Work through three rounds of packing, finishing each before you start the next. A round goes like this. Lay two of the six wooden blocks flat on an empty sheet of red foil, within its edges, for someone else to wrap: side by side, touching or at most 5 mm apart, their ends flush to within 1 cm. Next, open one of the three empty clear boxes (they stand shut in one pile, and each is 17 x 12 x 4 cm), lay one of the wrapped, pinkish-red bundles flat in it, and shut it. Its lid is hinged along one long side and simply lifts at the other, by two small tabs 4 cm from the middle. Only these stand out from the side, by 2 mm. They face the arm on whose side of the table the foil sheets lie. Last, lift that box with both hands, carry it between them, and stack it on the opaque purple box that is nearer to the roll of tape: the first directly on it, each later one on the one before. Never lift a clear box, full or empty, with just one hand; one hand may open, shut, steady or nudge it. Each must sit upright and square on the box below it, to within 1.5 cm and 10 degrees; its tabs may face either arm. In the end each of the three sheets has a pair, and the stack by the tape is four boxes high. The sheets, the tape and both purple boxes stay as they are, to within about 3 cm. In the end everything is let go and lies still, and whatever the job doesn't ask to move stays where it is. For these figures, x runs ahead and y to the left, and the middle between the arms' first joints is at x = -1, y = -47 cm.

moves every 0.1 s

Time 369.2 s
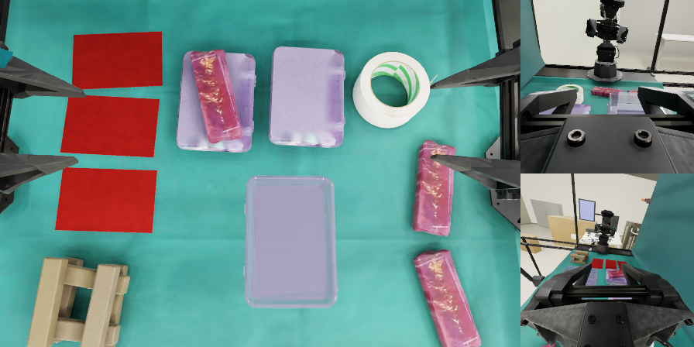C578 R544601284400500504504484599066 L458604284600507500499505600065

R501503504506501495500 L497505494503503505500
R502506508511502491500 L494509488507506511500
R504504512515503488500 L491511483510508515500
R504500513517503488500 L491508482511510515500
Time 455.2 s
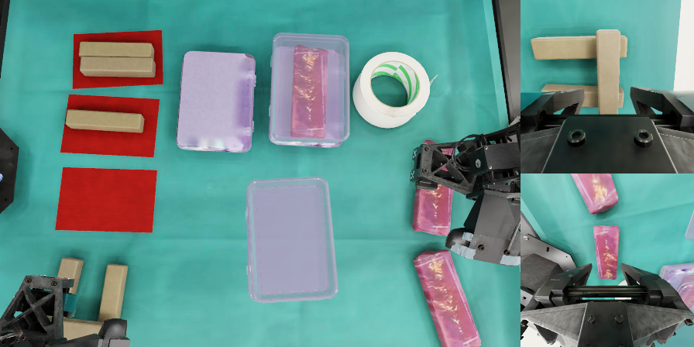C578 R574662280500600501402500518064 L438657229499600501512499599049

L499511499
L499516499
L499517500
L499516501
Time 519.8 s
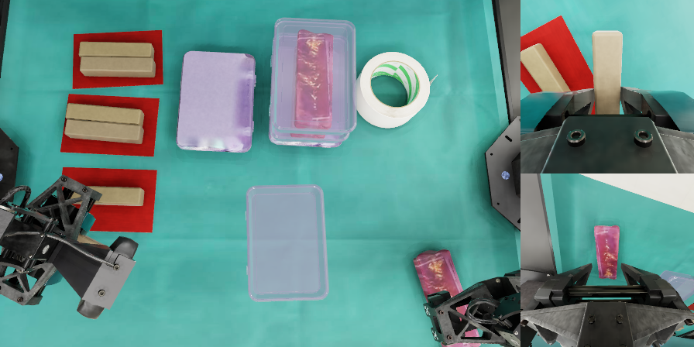C578 R574662238499600500403499475064 L439658260498600501542500591025

L506497513500476499490
L507500513500476499490
L507502514500477499490
L507511514500481499490
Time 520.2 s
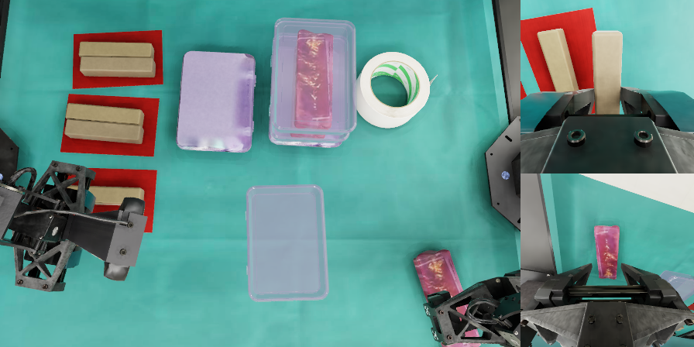C578 R574662238499600500403499475064 L440659264498600501516500599025

L506517512500486500490
L505519510500490500490
L505516508500492499490
L503510506500495500490
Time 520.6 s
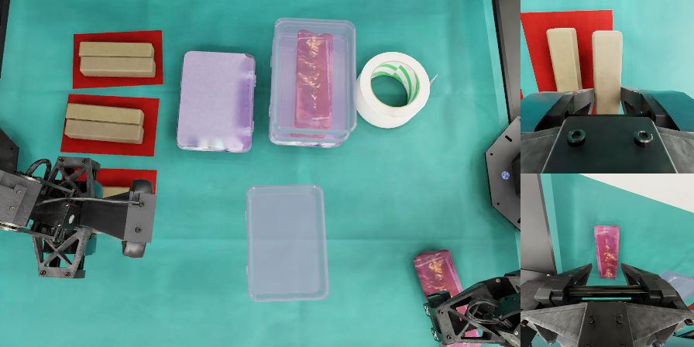C578 R574662238499600500403499475064 L442664266499600500506500600025

L503508504500497500490
L502509503
L502509503
L501509503
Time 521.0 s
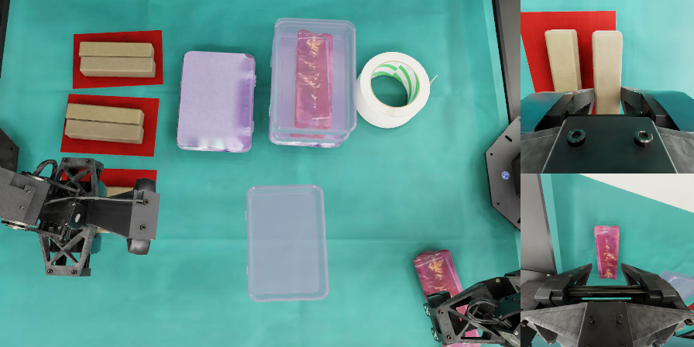C578 R574662238499600500403499475064 L442667267498600500505500600025

L501509503
L501509503
L501507503
L501503503
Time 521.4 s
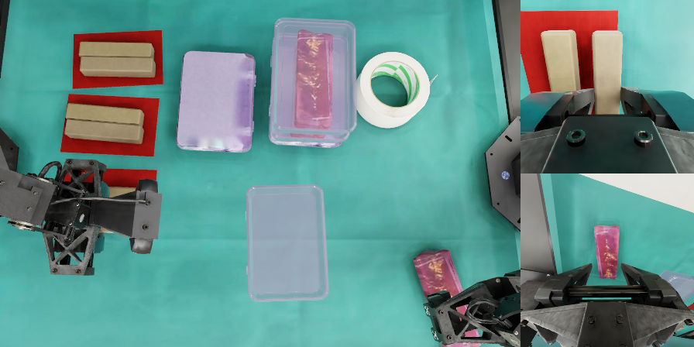C578 R574662238499600500403499475064 L442670267498600500504500600025

L501502503
L501500502
L501500502
L501500502
L501500502
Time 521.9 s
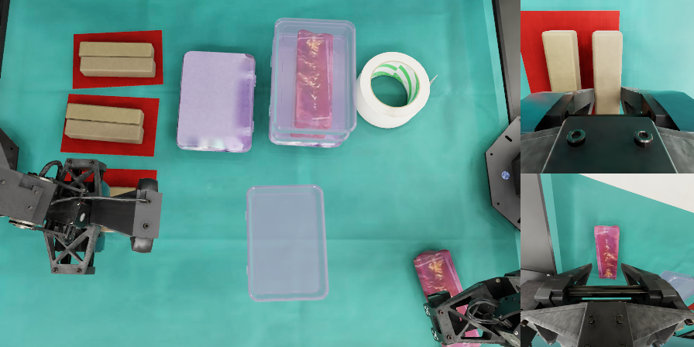C578 R574662238499600500403499475064 L442670267498600500504500600025

L501500502
hold
hold
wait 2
L501498498507499500514
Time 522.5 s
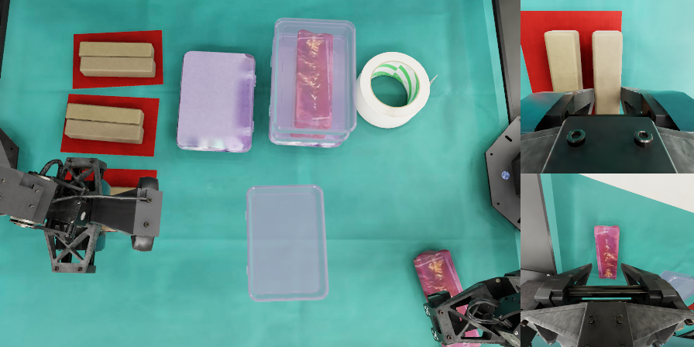C578 R574662238499600500403499475064 L442670268498600502502498600027

L500495496513499500510
L501492491518502499517
L502490489519503499510
L503491493517503499513
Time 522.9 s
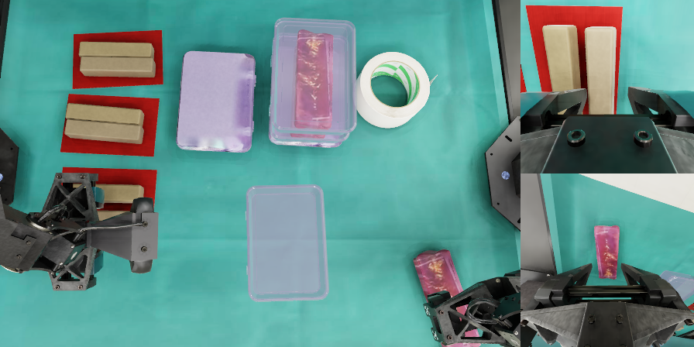C578 R574662238499600500403499475064 L441669266497598522502478598045

L503492497515503499508
L504494506509502498505
L504496513504502498500
L503497518
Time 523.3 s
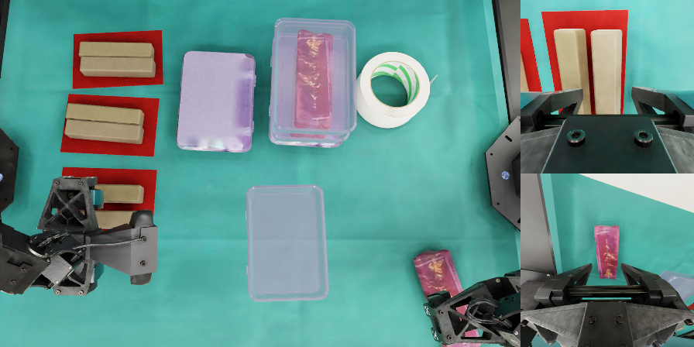C578 R574662238499600500403499475064 L442668269499595532504468595051

L502497522
L501497522
L501498521
L500486509494499500500
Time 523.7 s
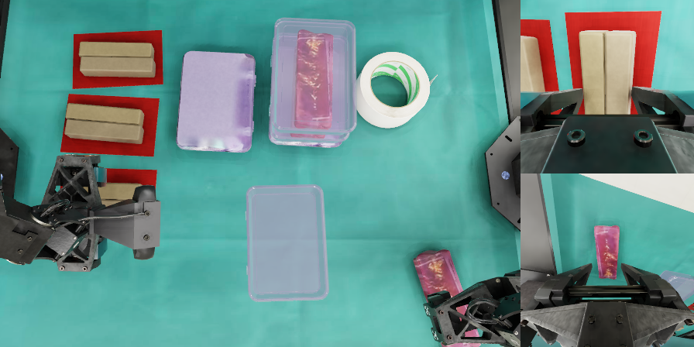C578 R574662238499600500403499475064 L443667276499595531504469595051

L500473498488499501500
L500462489483499502500
L503458484480499502500
L505466486484498501500
